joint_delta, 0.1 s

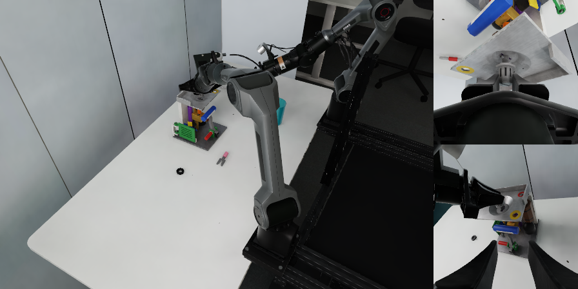R joints 23 76 -24 -23 -20 39, 317 -144 221, 75 46 -47, 33 -88 -34, 37. L joints -35 119 -89 -11 20 15, 443 -50 201, 52 -47 -71, 68 73 2, 17. Camera -106 758 851, 37 -63 -69, -86 -51 0

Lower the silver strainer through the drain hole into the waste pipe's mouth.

R500500500500500500501 L500500500500500502483
